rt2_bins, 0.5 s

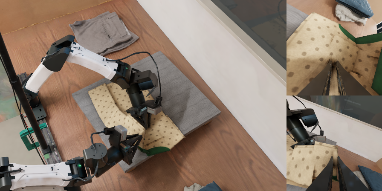R 289 -227 217, 97 22 -5, 23 -91 34, 11. L 375 -129 99, -1 -70 -71, -86 -35 36, 12. Camera 26 -756 1221, 29 54 -79, 88 -47 0

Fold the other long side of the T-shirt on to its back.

0 128 128 126 128 127 128 255 129 130 130 130 127 129 216
